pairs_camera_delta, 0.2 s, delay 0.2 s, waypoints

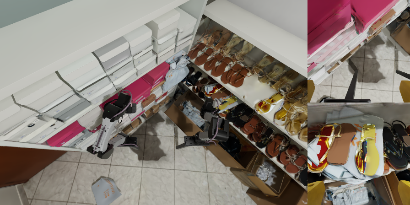R 551 19 1102, 77 -25 59, 52 78 -36, 81. L -194 31 856, -2 -8 100, 100 0 2, 94. Camera 1276, 0 -41 -91

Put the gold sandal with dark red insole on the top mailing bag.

done
